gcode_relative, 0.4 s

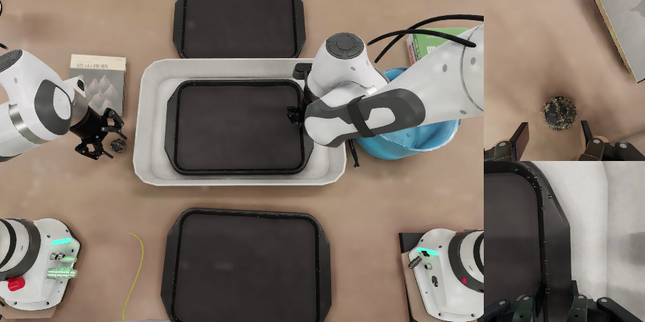R 364 -178 27, -1 -1 -100, 3 -100 1, 35. L 282 371 33, -13 -23 -96, 87 -49 -1, 62. Camera 1 3 860, 28 1 -96, 2 -100 0

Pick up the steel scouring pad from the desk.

T1 G91 G1 X0.0 Y0.0 Z0.0 A0.0 B0.0 C0.0 S0.0
T2 G91 G1 X0.3 Y0.3 Z-0.2 A-0.2 B0.0 C0.1 S54.4
